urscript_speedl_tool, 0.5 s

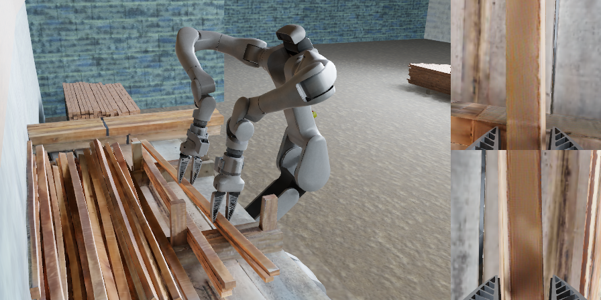R -163 793 1806, -25 96 -9, -88 -26 -40, 45. L -17 799 1492, -19 98 -4, 89 19 41, 45. Base. Camera 908, 0 34 94, 100 0 0

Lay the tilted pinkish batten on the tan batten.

speedl(in_tool([-0.007, -0.006, 0.003, 0.01, -0.01, 0.00]), a=5) # right
rq_move(157) # right
speedl(in_tool([0.002, -0.002, 0.000, 0.01, 0.01, 0.00]), a=5) # left
rq_move(156) # left
set_base([0.000, 0.000, 0.000])
